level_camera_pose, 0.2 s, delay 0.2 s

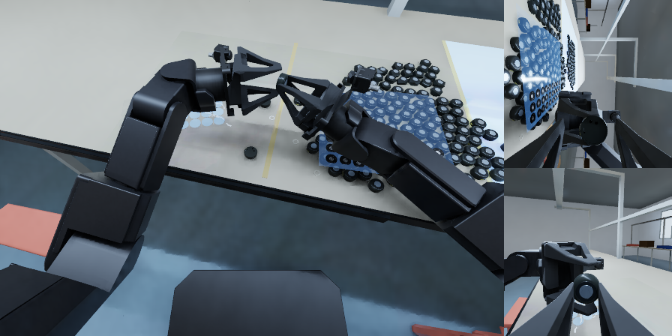R 62 275 327, -83 -33 45, 48 0 88, 24. L 40 276 340, 99 0 12, 0 -100 0, 53. Base. Camera 422, 0 87 50, 100 0 0
R516569332417467545548500588024 L510569335599500512500400500053 B500500500

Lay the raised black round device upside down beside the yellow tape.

R516569332417467545548500588013 L512568334599500511500400500054
